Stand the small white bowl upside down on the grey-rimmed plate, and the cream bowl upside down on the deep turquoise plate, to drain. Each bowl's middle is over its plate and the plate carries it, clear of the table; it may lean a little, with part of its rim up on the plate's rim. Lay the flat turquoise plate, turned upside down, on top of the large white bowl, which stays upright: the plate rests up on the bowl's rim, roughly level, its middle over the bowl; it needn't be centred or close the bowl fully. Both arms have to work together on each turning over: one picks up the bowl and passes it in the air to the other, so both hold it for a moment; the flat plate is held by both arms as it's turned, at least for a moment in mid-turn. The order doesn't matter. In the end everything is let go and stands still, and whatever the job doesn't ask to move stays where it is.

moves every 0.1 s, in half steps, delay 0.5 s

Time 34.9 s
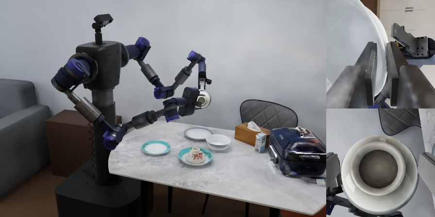C520 R554644668562524575475596489069e437675630 L555634682491538408494408462008e508666782

hold
R500500500500500500460
R500500500500500500460
R500500500500500500460
R500500500500500500460
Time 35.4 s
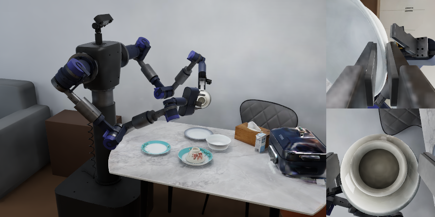C520 R554644669562524575475596489069e437675631 L555634682491538408494408462008e508666782

R500500500500500500460
hold
hold
hold
hold
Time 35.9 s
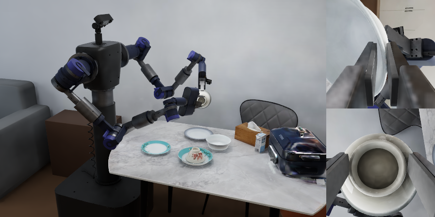C520 R554645669562524575475596489051e437675631 L555634682491538408494408462008e508666782

L500500500500500500525
L501500502500500500525
L500500500500500500511
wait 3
L502496512
L504492522
L503490525
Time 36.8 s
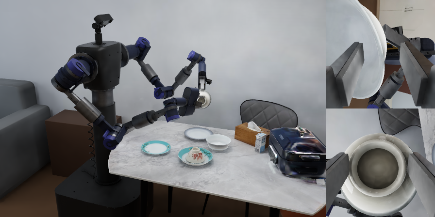C520 R554645669562525575475596489051e437675631 L555634682491538408494408462032e508666783

L503490525e519504534
L503490525e523504538
L505492524
L505472543500500500540
L505452566500500500540
L508444574499498498539
L510444573499498498518
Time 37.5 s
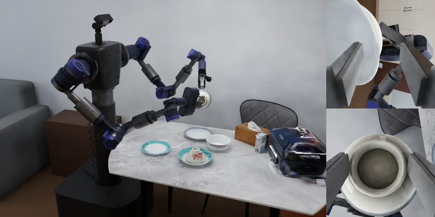C520 R554645669562525575475596489051e437675631 L556631688491537408494407463032e511665786

L506468540
L502492510
hold
hold
hold
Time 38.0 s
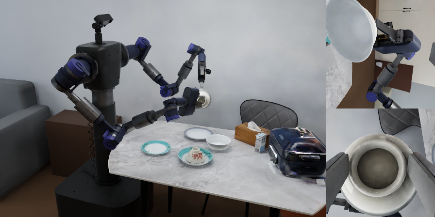C520 R554645669562525575475596489051e436675631 L557620704491538408494407463090e517663792

R502504512497498499490e503498503
R509516548488492496490e510492509
R517532592476482492490e521482518
R518546630465474485490e529474528
R515562655457470482490e532468535
R508580666447464477490e536462540
R500594662438460472490e539456541
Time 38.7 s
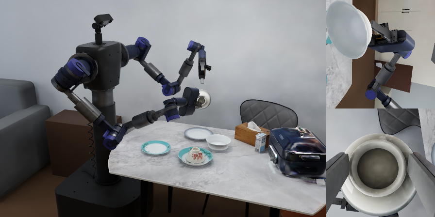C520 R555647674560527575477596484051e438674633 L558618706492537408494407463090e520662793

R495606647433458469490e539454541
R494612617431456468490e539450541
R499608584430456466490e534450539
R505598549432460467490e528454536
R510584522438464472490e524460530
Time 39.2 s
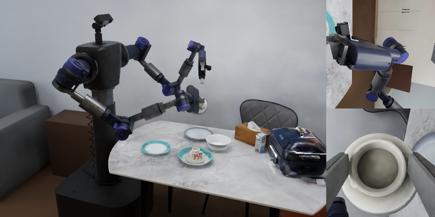C520 R558667714544552573507579440051e446665641 L558618706492537408494407463090e520662793

R514566503448470474490e519466523
R516544492461478480490e513476517
R512524491477486489490e506484511
R506506498492496496490e504494505
hold
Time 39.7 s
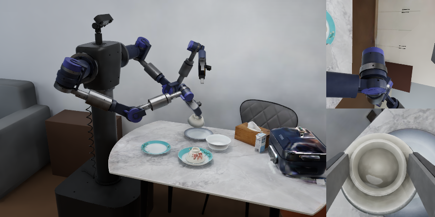C520 R558696734540579546553521418051e454654650 L558618706492537408494407463090e520662793

hold
hold
hold
R500510504
R501522508
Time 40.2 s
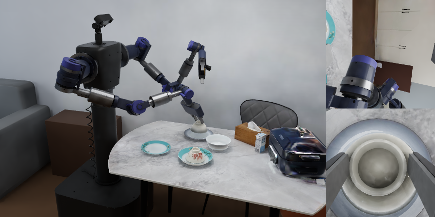C520 R561703732543583535563500422051e457650654 L558618706492537408494407463090e520662793

R499520509
R498520505
R499524503
R500522500
R500518500
R500516500
R499512503
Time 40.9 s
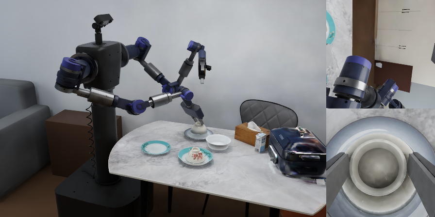C520 R561707734543583535563500422051e456650655 L558618706492537408494407463090e520662793

R500506500500498500520
R500502500500498500520
R500500500500500500513
hold
hold
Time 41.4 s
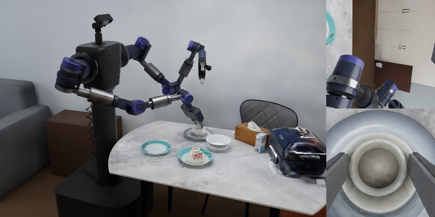C520 R561711734543583535563500422051e456650655 L558618706492537408494407463090e520662793

hold
R500478500
R500456500
R484442487500500500520
R469434473500500500520
R471446472
R476456475
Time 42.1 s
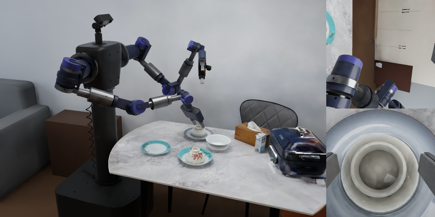C520 R560710734543583536564500423070e455651655 L558618706492537408494407463090e520662793

R489476487
R499496496
hold
hold
hold
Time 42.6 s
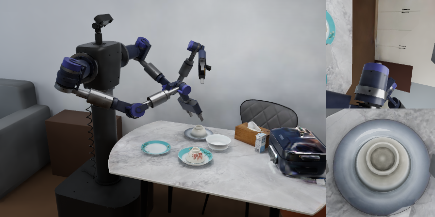C520 R554694730543583536564500423090e456653650 L558618706492537408494407463090e520662793

R497506491501502504500e499502496
R483522470506504515500e496510489
R464538443509508531500e494518477
R445550420514508544500e491524465
R425552406521508550500e485532454
R409544393526508554500e477538444
R400530386530506557500e476536441
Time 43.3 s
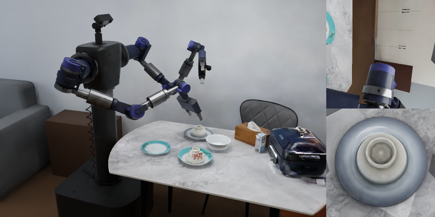C520 R552695727539584537563505422090e455656646 L558618706492537408494407463090e520662793

R395510383535504555500e475534437
R396490381540504549500e469536435
R400478379540502545500e468532435
R408466383538500535500e469526439
R421462391535500525500e468524443
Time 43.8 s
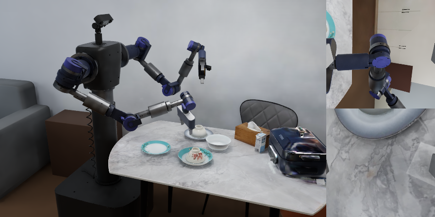C520 R531706701500585553545547424090e450663635 L558618706492537408494407463090e520662793

R433468405530500519500e472518453
R452474428522500513500e479512465
R473484457513500506500e489506481
R489494483e495502493
R497498497
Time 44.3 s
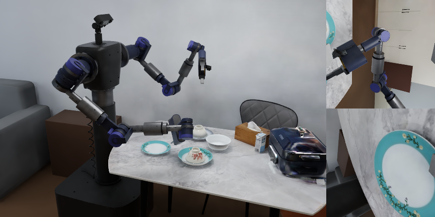C520 R503699667472552580519585451090e442671619 L558618706492537408494407463090e520662793

hold
hold
hold
R496538506e491506499
R483610513e473520495
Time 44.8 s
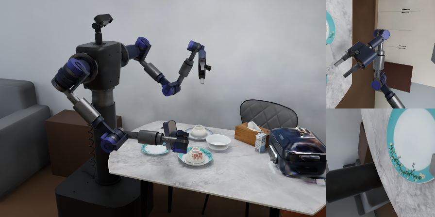C520 R498696659470544585515590458090e437674613 L558618706492537408494407463090e520662793

R474624510e468524495
R482562504e484512497
R496512500
hold
hold
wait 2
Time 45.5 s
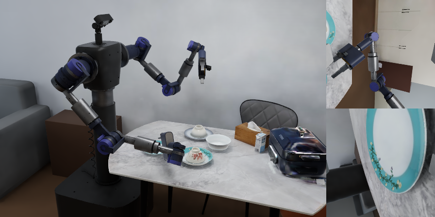C520 R494715661470543585514590459090e434677613 L558618706492537408494407463090e520662793

R501502502
R501504502
hold
R500504500
R500506500
R500506500
R498506501
R501504502
R500504500
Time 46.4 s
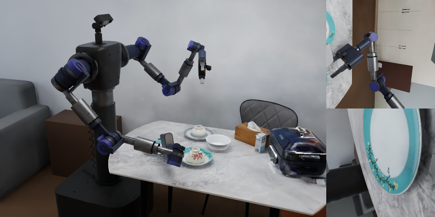C520 R494715661470544585514590459090e434677613 L558618706492537408494407463090e520662793

R500504500
R499506503
R500506500
R500506500
R499506503
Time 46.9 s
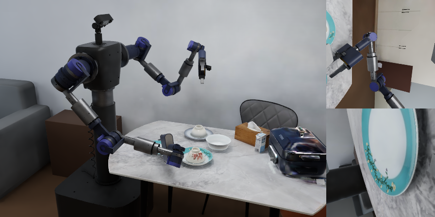C520 R494716662470543585515590459090e434677613 L558618706492537408494407463090e520662793

R500500500
R500500500
hold
R500500500
R500498500
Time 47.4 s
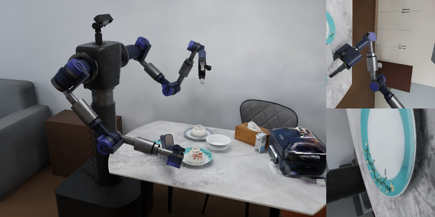C520 R494717662470543585514590459090e434677613 L558618706492537408494407463090e520662793

hold
R498498501
R496496501
R493498511
R492500520
R491500522
R491500522
R493500515
R497500510
R500500504496500501482
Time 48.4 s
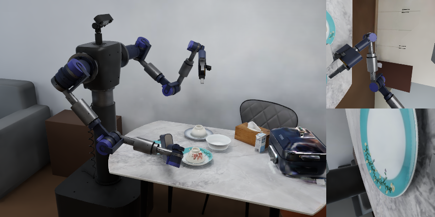C520 R493717663470544585515590458090e432678614 L558618706492537408494407463090e520662793

R500500500491500499482
R501500497492500496476
R501500497492500496480
R501500497490500497476
R499500498490500497480
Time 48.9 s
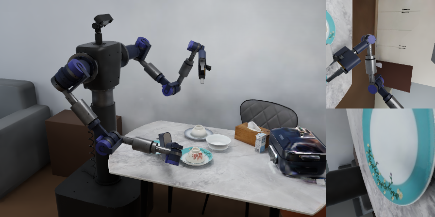C520 R492717667470545584514589457078e431679616 L558618706492537408494407463090e520662793

R499500498492500496476
R501502497493500498480
R501502497491500499476
R501500497490500497480
R501500497492500496495
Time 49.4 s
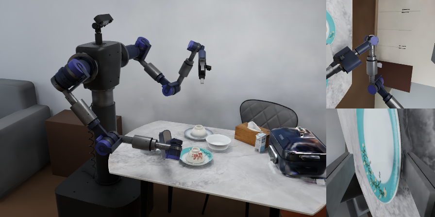C520 R492717666472553580517585450038e430680617 L558618706492537408494407463090e520662793

R501500497492500496495
R499488503483500494495
R496476508476500492495
R494466513472498489495
R495460515470498488495
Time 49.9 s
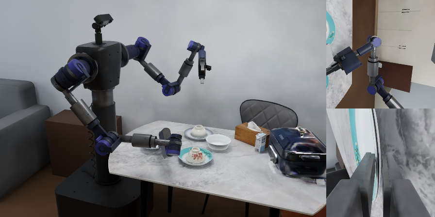C520 R493717665473560576519580443006e429680618 L558618706492537408494407463090e520662793

R494456519470500488496
R492454520468500488496
R493454522468498488496
R493452526470498488496
R493438526470500488496
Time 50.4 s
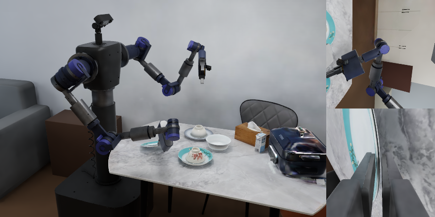C520 R492711667478577560525563427005e429681621 L558618706492537408494407463090e520662793

R493424526472500489496
R494412524477498489496
R493406522478498491496
R499444513488500496496
R502484506
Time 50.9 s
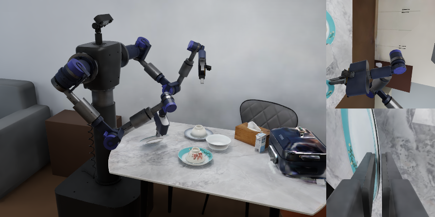C520 R489697673487593534530536412005e435677628 L558618706492537408494407463090e520662793

hold
hold
hold
R524494502499498492496e508494499
R588478506493492470496e527474498
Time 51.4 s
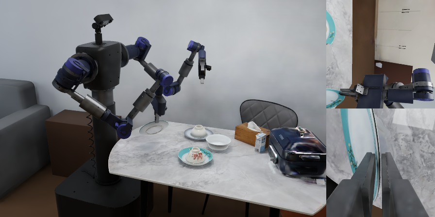C520 R488681678493598520532521408005e445669636 L558618706492537408494407463090e520662793

R656450506485484448496e551452498
R696416500478480436496e561434499
R700390494473480433496e561430499
R667386489471482440496e550438496
R602420492480488463496e529460498
R537468497493496486496e511484500
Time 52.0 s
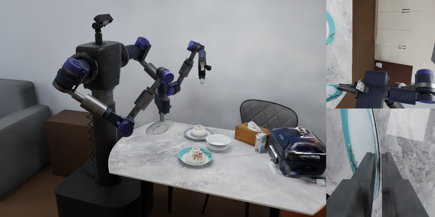C520 R507676678512598514542508410005e449664635 L558618706492537408494407463090e520662793

R506494498
hold
hold
hold
L506508498501500508500e501500502
